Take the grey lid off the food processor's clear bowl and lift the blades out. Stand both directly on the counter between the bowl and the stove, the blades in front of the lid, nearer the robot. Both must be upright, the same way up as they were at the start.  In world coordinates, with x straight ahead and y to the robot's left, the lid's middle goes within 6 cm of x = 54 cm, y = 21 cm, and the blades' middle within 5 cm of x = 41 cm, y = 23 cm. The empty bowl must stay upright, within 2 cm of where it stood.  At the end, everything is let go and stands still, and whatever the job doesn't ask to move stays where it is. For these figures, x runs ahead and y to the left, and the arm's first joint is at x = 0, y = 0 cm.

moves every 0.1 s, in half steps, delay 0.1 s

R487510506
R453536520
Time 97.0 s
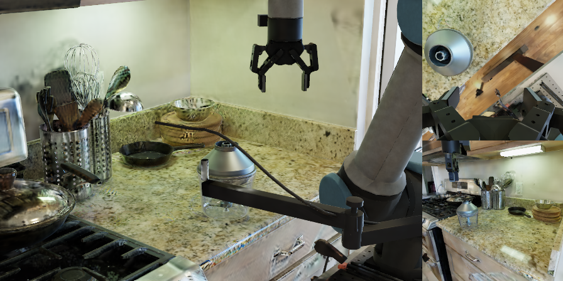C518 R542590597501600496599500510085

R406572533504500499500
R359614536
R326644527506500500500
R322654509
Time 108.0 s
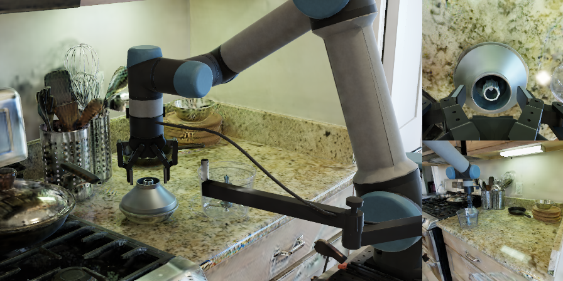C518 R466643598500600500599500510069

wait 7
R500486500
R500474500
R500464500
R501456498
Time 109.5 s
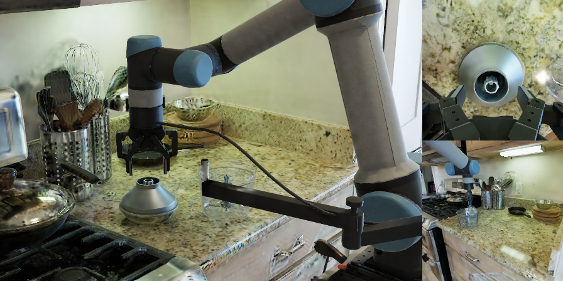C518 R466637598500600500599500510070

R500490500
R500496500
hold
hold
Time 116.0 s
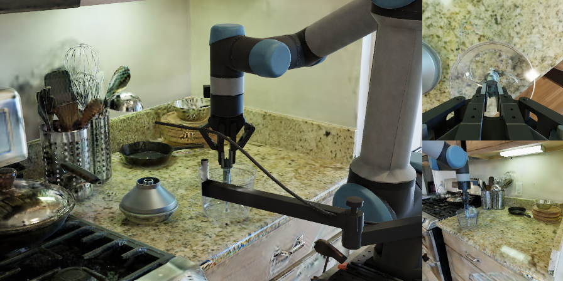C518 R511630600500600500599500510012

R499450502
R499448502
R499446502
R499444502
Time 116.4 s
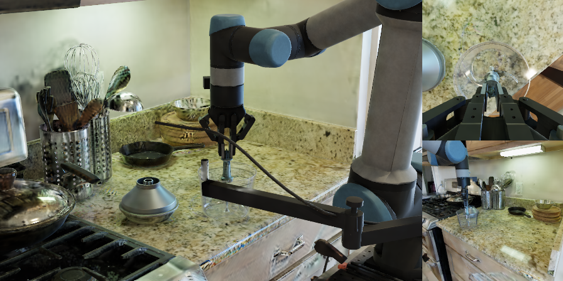C518 R511625600500600500599500510012

R501444503
R501442503
R501450503
R499462502
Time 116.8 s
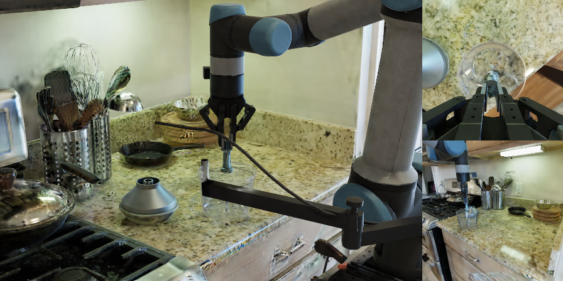C518 R511620600500600500599500510012

R499474502
R499482502
R501488503
R501490503
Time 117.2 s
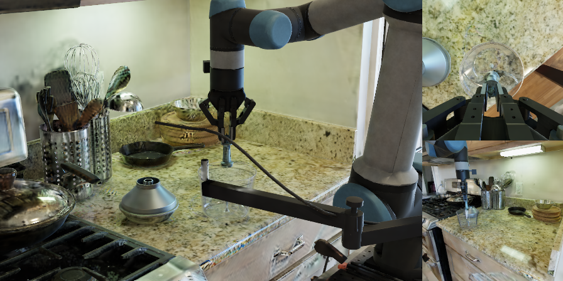C518 R511617600500600500599500510012

R501492503
R501494503
hold
hold
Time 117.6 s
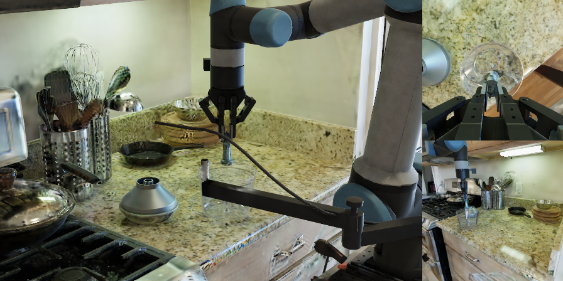C518 R511616600500600500599500510012

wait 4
R484504484
R449506446
R406508392
R373510340
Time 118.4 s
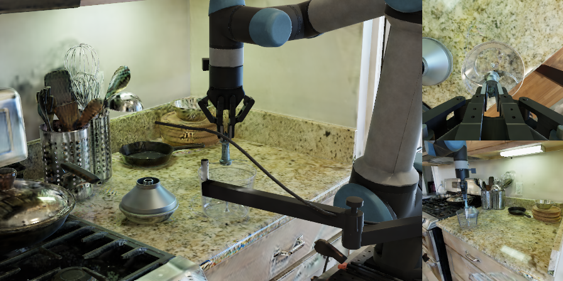C518 R509616598500600500599500510012

R364512312
R384510327
R420508371
R450506417
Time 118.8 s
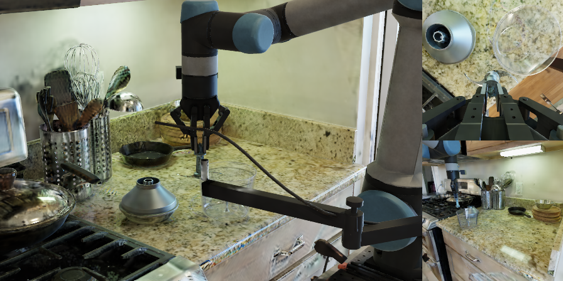C518 R494617579500600500599500510012

R473504455
R487502476
R493502489
R496502494
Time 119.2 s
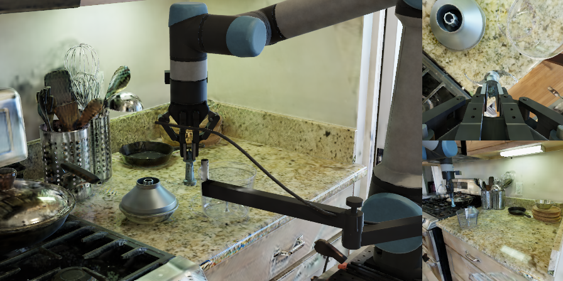C518 R490617572500600500599500510012

R497502497
hold
hold
hold
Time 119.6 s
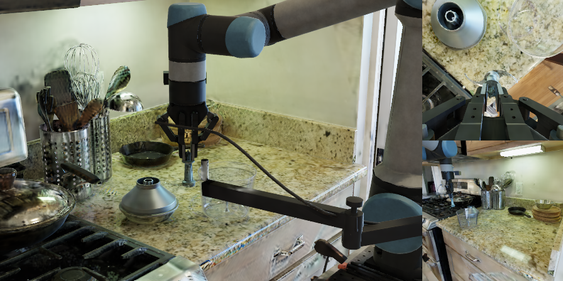C518 R490617571500600500599500510012

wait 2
R500512500
R499524497
R498534495
R498534493
R498540493
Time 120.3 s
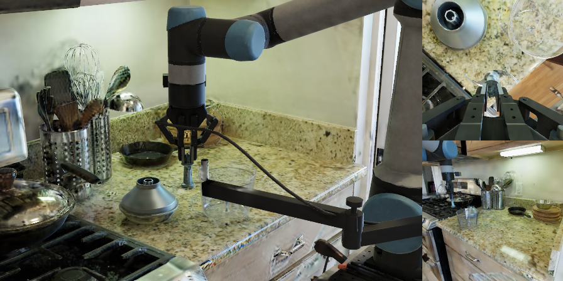C518 R489619571500600500599500510012

R500542494
R499548496
R499550496
R501552496
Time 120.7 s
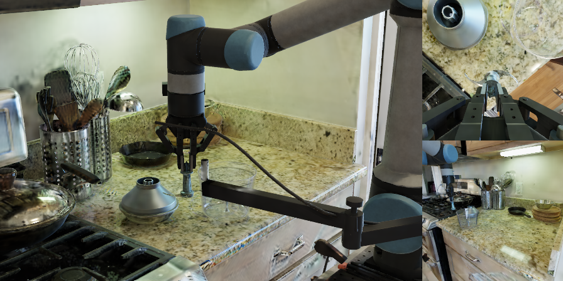C518 R489625571500600500599500510012

R502552494
R502552494
R502550494
R501550496
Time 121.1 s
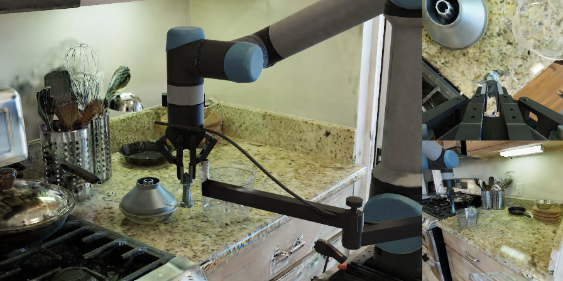C518 R488630570500600500599500510012

R501552496
R501552496
R501552496
R503554497
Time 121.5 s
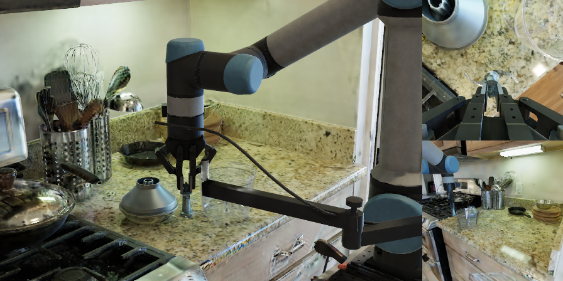C518 R488636570500600500599500510012

R503554497
R503554497
R503548497
R503538497
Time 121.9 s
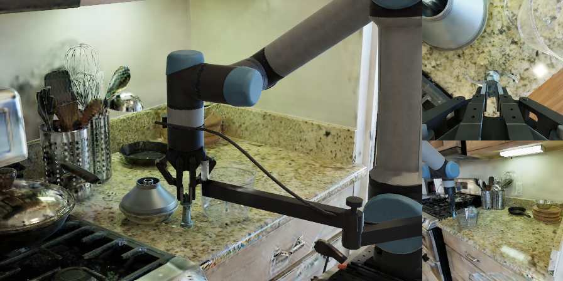C518 R488642570500600500599500510012

R503526497
R503518497
R503512497
R503508497
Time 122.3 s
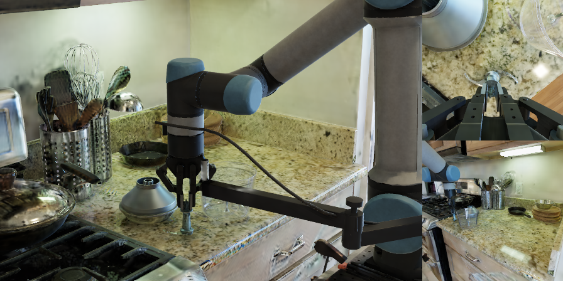C518 R488645570500600500599500510012

R503506497
R503506497498500499525
R503504499498500499525
R501502498500500500525
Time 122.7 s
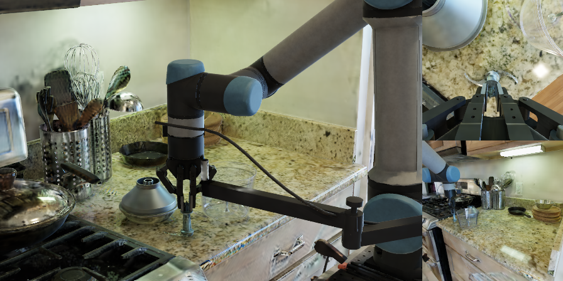C518 R488646570500600500599500510012

R500502500500500500525
R500500500500500500518
hold
hold
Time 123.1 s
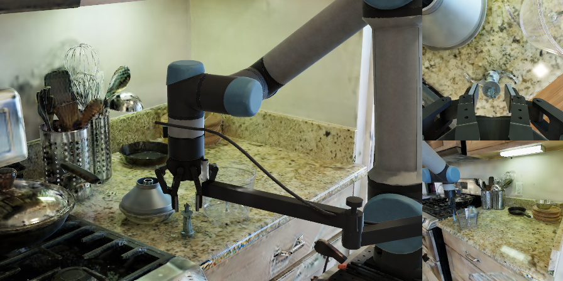C518 R489646570500600500599500510036

hold
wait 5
R500486500500500500540
R500474500500500500540
R500464500500500500540
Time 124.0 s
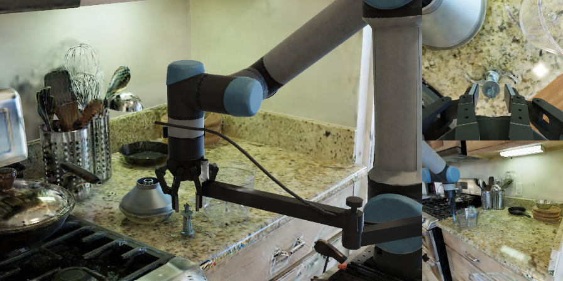C518 R489646570500600500599500510036

R499456502500500500540
R499452502500500500538
R499448502500500500523
R499446502502500501509
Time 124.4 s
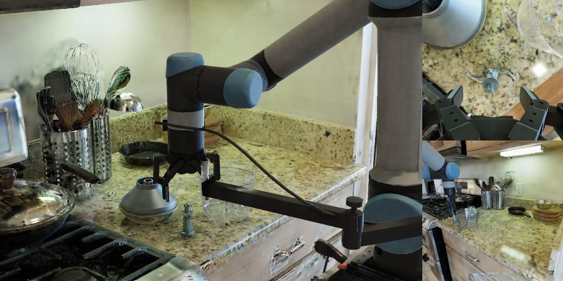C518 R489641570500600500599500510076

R499446502502500501509
R499456502
R498468499
R498480499
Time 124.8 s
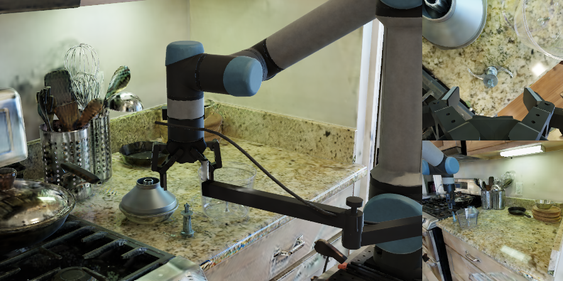C518 R489635570500600500599500510085

R498488499
R498492499
R500494500
hold
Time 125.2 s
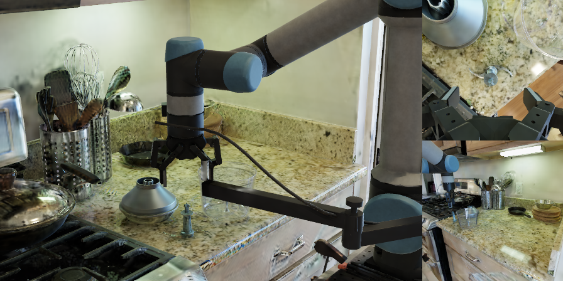C518 R489634570500600500599500510085

hold
hold
hold
hold
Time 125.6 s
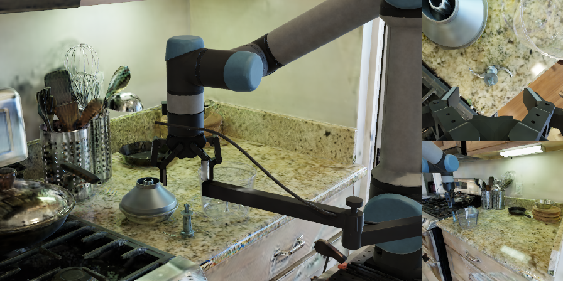C518 R489633570500600500599500510085

hold
hold
hold
hold
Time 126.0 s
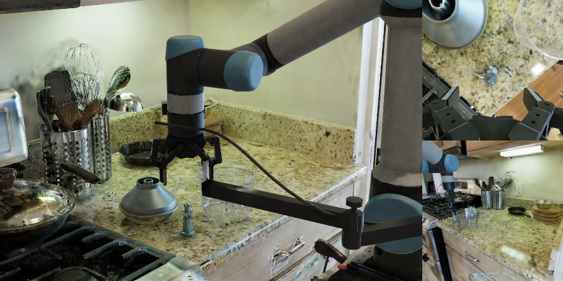C518 R489633570500600501599500510085

hold
hold
hold
hold
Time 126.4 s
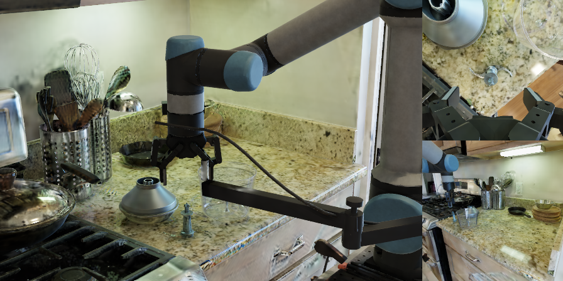C518 R489633570500600501599500510085

hold
hold
hold
hold
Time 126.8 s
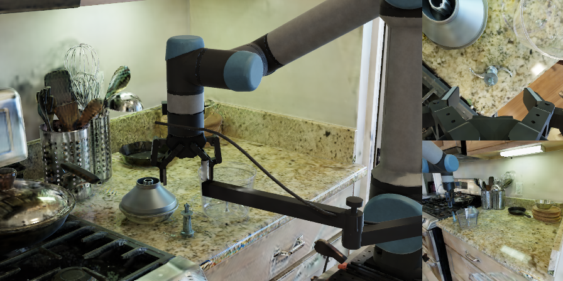C518 R489633570500600501599500510085

done
